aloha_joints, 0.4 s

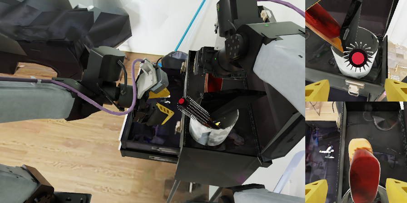R joints 12 70 61 -41 9 12, 331 -189 216, 65 -3 -76, -5 -100 -1, 63. L joints -34 79 37 12 43 21, 236 -64 170, 15 -92 -37, -99 -16 1, 59. Camera -81 -46 571, 62 4 -78, 6 -100 0
[-0.597, 1.377, 0.642, 0.207, 0.742, 0.363, 0.63, 0.205, 1.221, 1.063, -0.721, 0.160, 0.201, 0.67]

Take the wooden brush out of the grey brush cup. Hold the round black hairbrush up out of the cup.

[-0.687, 1.502, 0.674, 0.369, 0.645, 0.295, 0.62, 0.178, 1.313, 1.034, -0.587, 0.153, 0.181, 0.66]
